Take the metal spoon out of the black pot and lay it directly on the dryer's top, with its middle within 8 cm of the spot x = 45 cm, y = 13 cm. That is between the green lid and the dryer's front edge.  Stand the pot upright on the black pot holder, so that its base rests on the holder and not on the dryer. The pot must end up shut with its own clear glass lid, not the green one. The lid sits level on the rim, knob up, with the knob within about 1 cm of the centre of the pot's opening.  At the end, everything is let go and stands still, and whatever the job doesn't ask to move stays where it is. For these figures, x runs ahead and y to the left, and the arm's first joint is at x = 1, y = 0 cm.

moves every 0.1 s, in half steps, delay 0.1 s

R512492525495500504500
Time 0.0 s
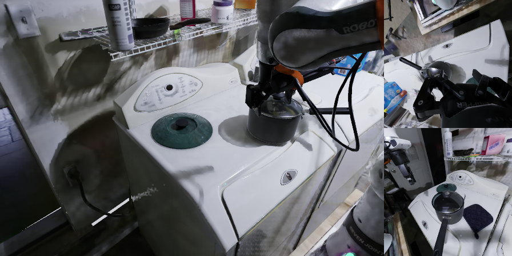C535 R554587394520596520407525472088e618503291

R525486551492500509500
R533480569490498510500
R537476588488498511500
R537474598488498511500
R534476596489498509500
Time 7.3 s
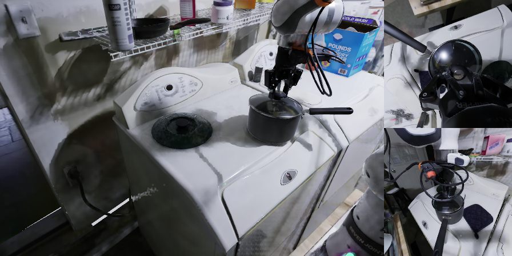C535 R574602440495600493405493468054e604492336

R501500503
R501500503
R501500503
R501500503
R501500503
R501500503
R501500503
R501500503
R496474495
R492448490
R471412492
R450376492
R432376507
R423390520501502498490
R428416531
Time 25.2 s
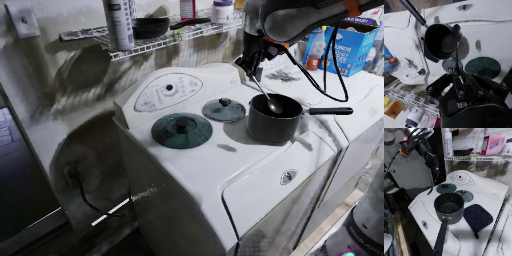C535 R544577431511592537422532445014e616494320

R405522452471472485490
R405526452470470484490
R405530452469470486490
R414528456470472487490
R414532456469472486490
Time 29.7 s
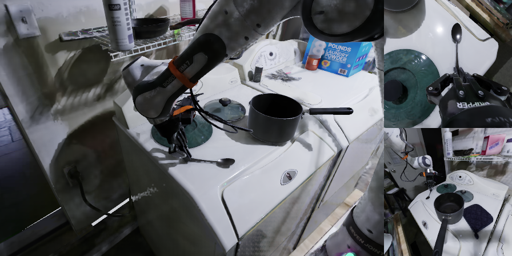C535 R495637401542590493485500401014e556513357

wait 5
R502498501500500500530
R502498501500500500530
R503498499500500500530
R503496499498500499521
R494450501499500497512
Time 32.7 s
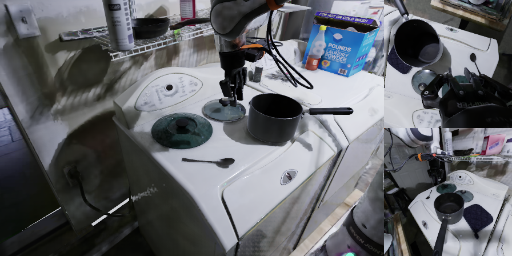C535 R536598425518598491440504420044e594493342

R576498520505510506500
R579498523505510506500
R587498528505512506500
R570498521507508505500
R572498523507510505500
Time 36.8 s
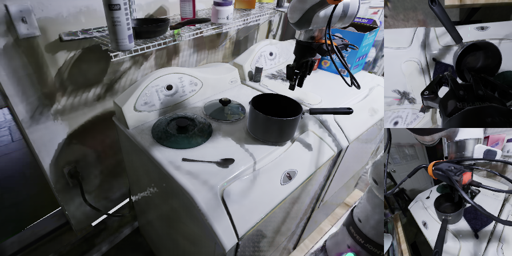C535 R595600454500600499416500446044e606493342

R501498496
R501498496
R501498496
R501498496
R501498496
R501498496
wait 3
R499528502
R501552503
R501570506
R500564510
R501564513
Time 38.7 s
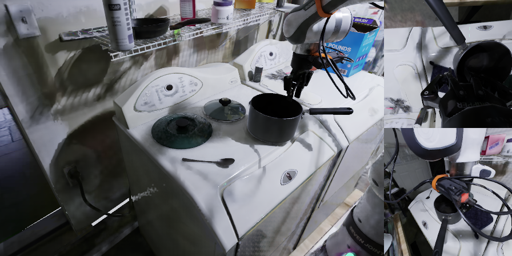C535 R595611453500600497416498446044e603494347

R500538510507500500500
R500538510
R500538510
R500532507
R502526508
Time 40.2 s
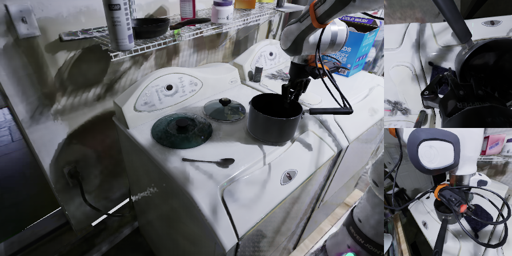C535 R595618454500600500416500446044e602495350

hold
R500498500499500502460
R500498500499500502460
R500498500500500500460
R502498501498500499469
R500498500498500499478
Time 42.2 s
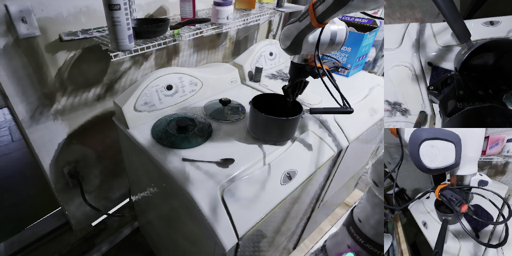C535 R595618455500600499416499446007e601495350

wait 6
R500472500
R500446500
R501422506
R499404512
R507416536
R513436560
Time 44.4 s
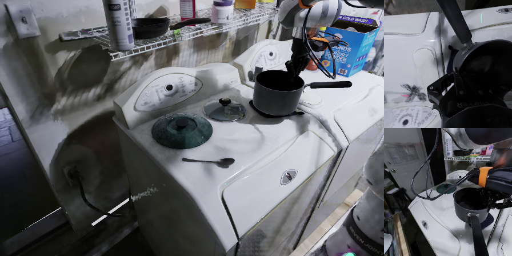C535 R605606484502600499415501447008e595504370

R504500575
R497512554
R491520535
R487522523501498506493
R486518520503498507493
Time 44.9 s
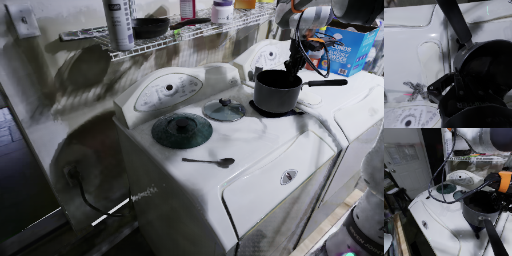C535 R608610494503600498415501447008e593511380

R488512518504498505493
R489508519505498506493
R490504522507498505493
R490504522508498506493
R490506525508498506493
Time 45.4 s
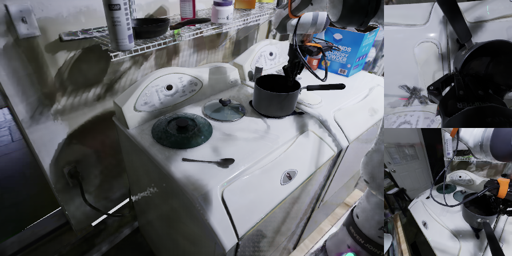C535 R608615494502600495416499446008e593513383

R490506522508500506493
R490506522509500504493
R490504522509500504493
R490504522509500504493
R490504522509500504493
R490502522508500503493
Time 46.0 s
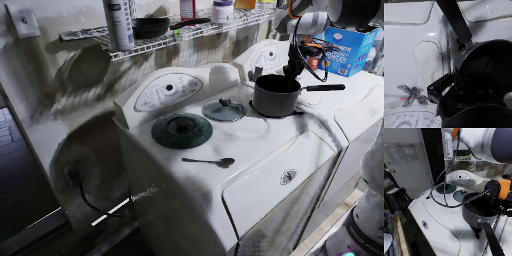C535 R608615494501600496416499446008e593513383

R490502518508500503493
R494502513
R497500508
hold
hold
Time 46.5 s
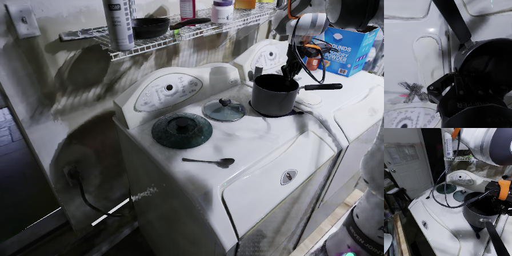C535 R606616497500600499416499446008e593514383

hold
hold
hold
R501498496498500499540
R501498496498500499540
R501498496498500499540
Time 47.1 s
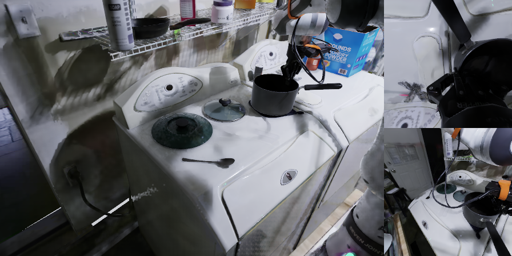C535 R606615497500600500416500446014e593514383

R500500493498500499540
R501454491498500499540
R501408491498500499540
R493368488496500499540
R488344482494500498535
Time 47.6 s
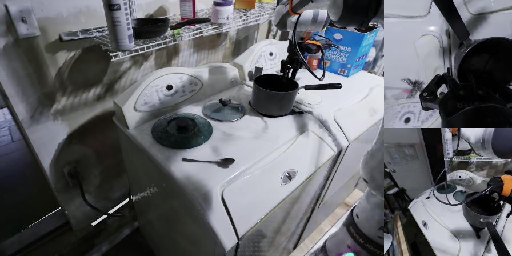C535 R606609499499600502416500446056e593512382

R466374475495498497527
R445414470495498494519
R427454465493496493510
R415488461491494492500
R412506462491494492500
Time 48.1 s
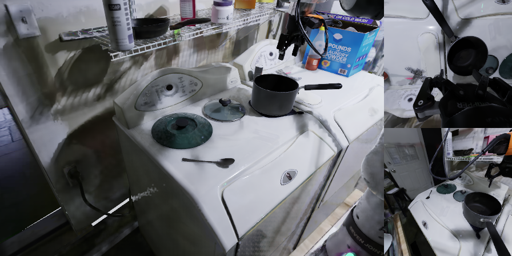C535 R596588497496600503418498442088e594507376

R415514458493496493500
R444514462493498493500
R446514458494498491500
R442512458496496492500
R428512456497496493500
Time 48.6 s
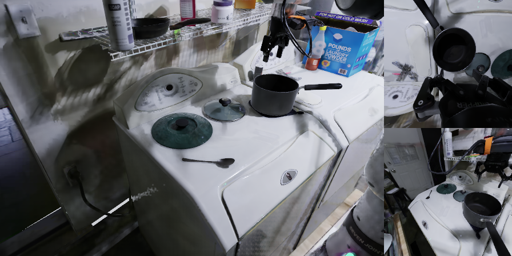C535 R580589493497600500421498439088e590507374

R444510462497498493500
R442514465499498494500
R441520467500496493500
R432524465500496493500
R448522469500498493500
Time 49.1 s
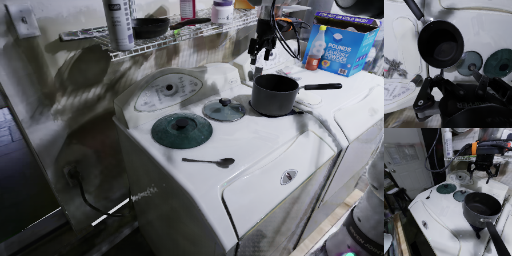C535 R566591489497600499424497435088e587506372

R447530471500498493500
R446538473500500493500
R440546471502500494500
R455540477501502491500
R456552479501502491500
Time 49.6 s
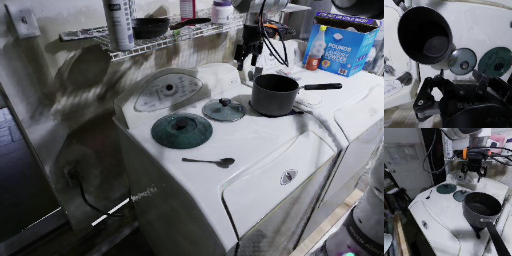C535 R551596484497600499426496433088e584506371

R455562481501502491500
R454570483501504491500
R463564487501504491500
R468560490501504491500
R474552492503502492500
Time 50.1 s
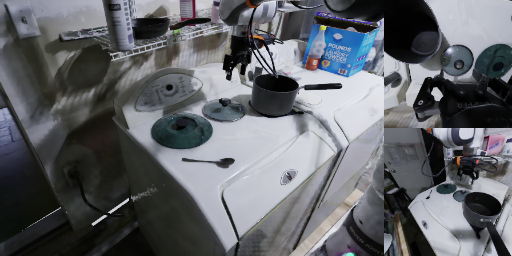C535 R542604481497600498426497433088e581507371

R478548493502502494500
R481542492502502494500
R486538493502504494500
R489534495502504494500
R492532494500504493500
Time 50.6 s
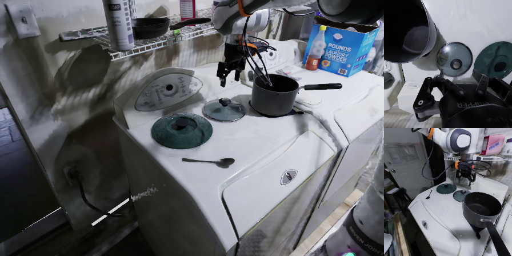C535 R537610480497600499426497433088e579509372

R492530494500502493500
R492530494502502494500
R491530496502502494500
R495526497502504494500
R498522496502504494500
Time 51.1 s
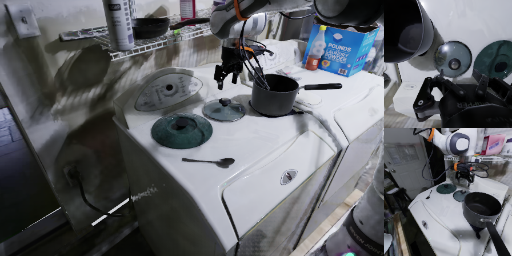C535 R535612479497600499426497433088e578510373

R502518497502504494500
R504516498502502494500
R504516498500502493500
R505516496500502493500
R504514498502502494500
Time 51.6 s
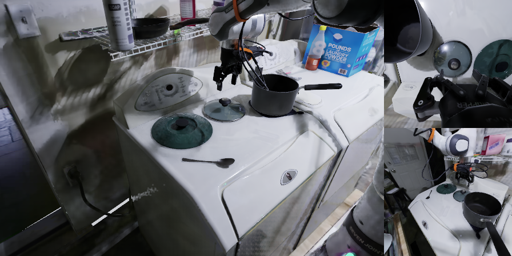C535 R534613479498600499426498433088e577510373

R503510499
R503504499
hold
hold
hold
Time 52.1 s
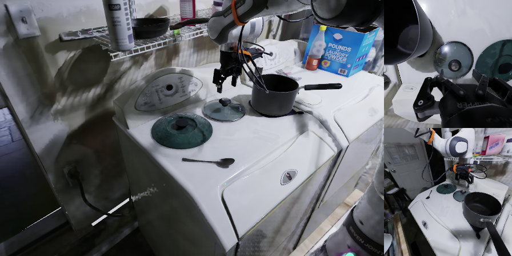C535 R535615479500600500425500434088e577510373

hold
R502522501
R501544503
R499558504
R499550504
R497546505
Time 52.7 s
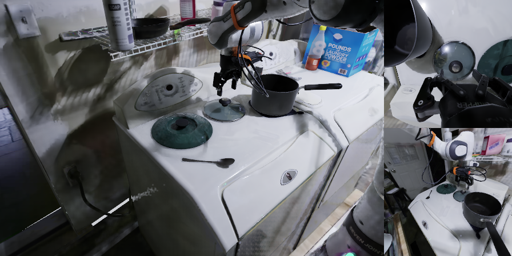C535 R535620479501600500425501434088e576511374

R497538505
R497534505
R498530503
R496526502
R496524502
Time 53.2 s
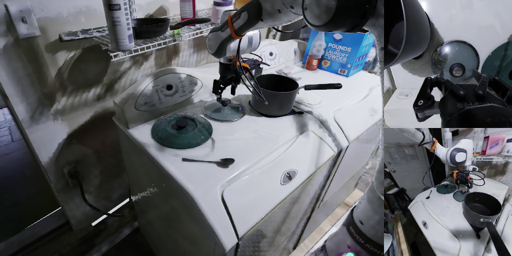C535 R535626479502600500425502433088e574513376

R496524502
R498524503
R498520503
R498516503
R496510502
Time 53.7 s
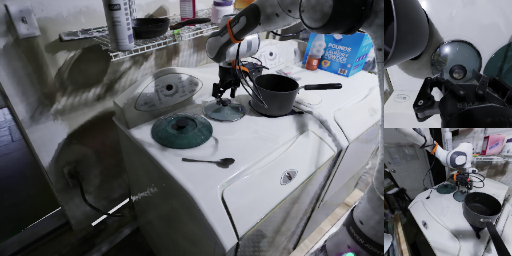C535 R535630479502600501426502433088e574515377

R496506502
R496504502
R496504502
R497504501
R496502502
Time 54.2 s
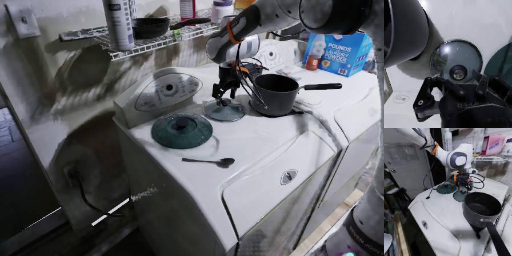C535 R535630480502600500425501434088e574515378

R496502502
R496502502
R497500501
hold
hold
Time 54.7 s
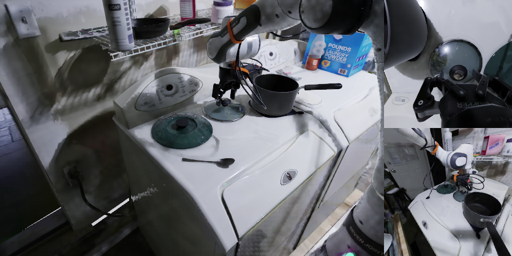C535 R535631479500600500425500434088e574515378

hold
R499498502500500500460
R499498502500500500460
R499498502500500500460
R499498502500500500460
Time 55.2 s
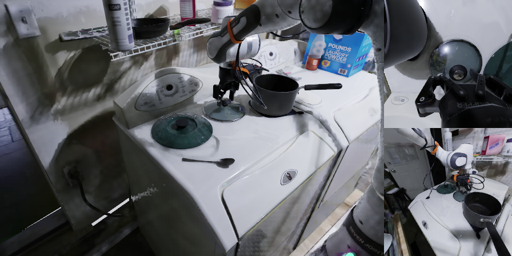C535 R535631479500600500425500434071e574515378

R499500502500500500460
R499500502498500499460
R500500500498500499460
R500500500498500499460
R500500500498500499460
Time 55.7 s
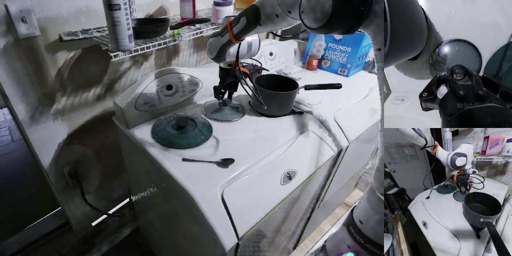C535 R535631480500600500425500434054e574515378

hold
hold
hold
hold
hold
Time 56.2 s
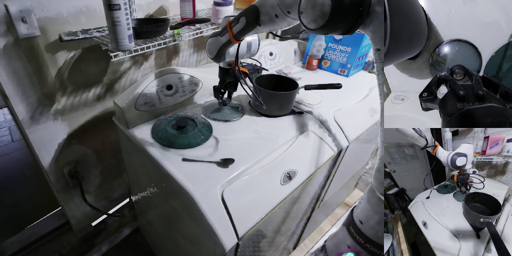C535 R534631480500600500425500433054e574515378

R502500497
R502500497
R502500497
R502500497
R502500497
R502500497
R502500497
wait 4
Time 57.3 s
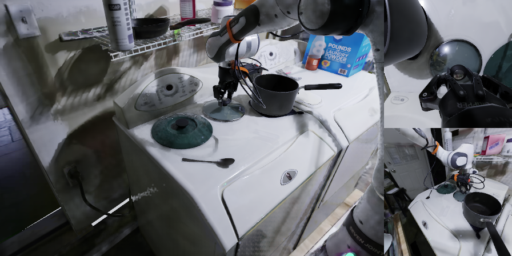C535 R534631480500600499425500433054e574515378

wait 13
R503478499
R503454499
R502410501
R500366507
R497328515506500502490
R496354517508500503490
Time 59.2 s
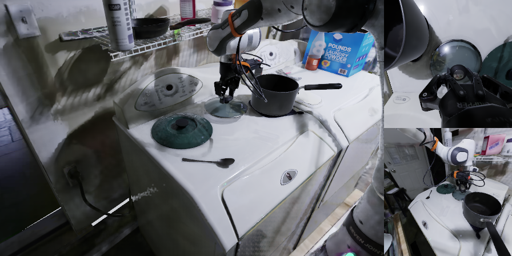C535 R535623478501600495425498434054e575513377

R498352518509500501490
R503354517509500501490
R508344517507500500490
R540352523507500500490
R573364524507500500490
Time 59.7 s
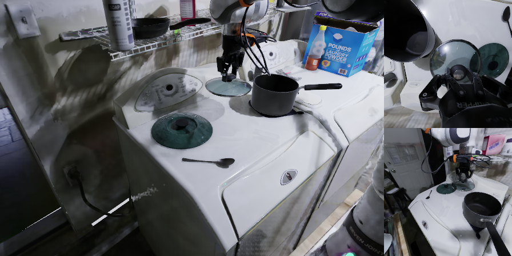C535 R537599477500600496425497434054e580507371

R594406526507498500490
R602442524507496500490
R599468522507496500490
R567482515507494500490
R564488510507494500490
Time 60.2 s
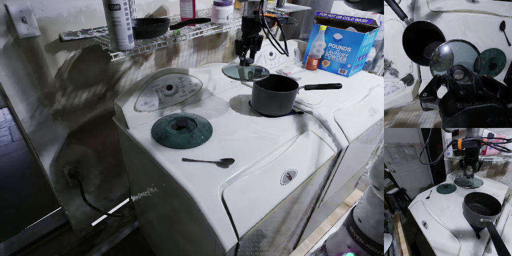C535 R554587480500600496423497436054e586504368

R566486509509494501490
R579482513509494501490
R563480514511494502490
R569478516513494502490
R571480517513492502490
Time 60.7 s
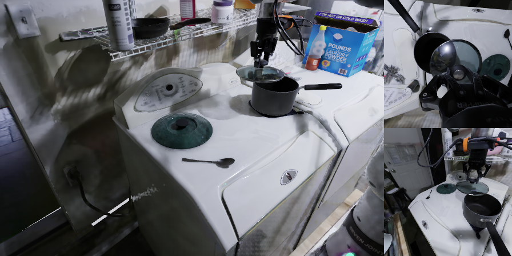C535 R568588480501600493423496436054e590503367

R575482518513492502490
R561482520513494502490
R556482521513494502490
R546480522514494500490
R539480522514494500490
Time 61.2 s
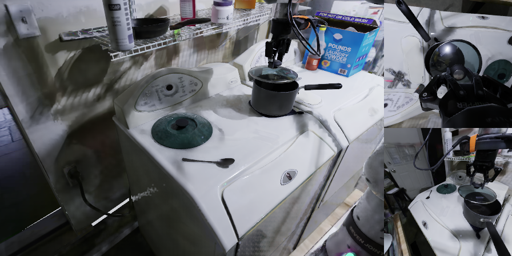C535 R581589480500600493423496436054e593502366

R536480522514494500490
R530480523514492500490
R526480523514492500490
R521480522514494500490
R519478522514494500490
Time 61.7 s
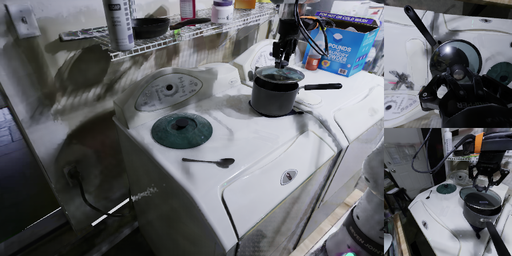C535 R588589480500600493423496436054e595502366

R519478522514494500490
R520478524514494500490
R516478523514494500490
R509478523514494500490
R504478522514494500490
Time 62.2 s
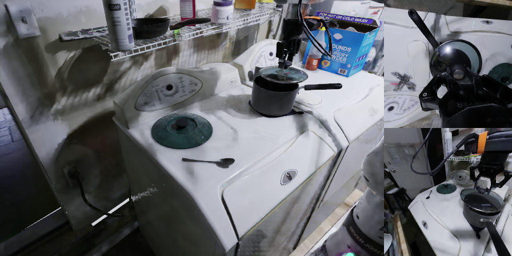C535 R591589480500600493423496436054e595501366

R500478522514494500490
R500478522514494500490
R500478522514494500490
R500480517512494501490
R499484509507496500490
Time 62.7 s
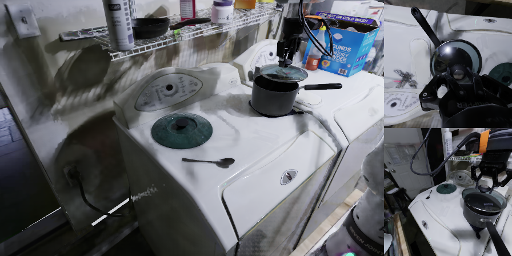C535 R591588482500600497424498435054e596501366

R498492503
hold
R496504502
R498506503
R499504502
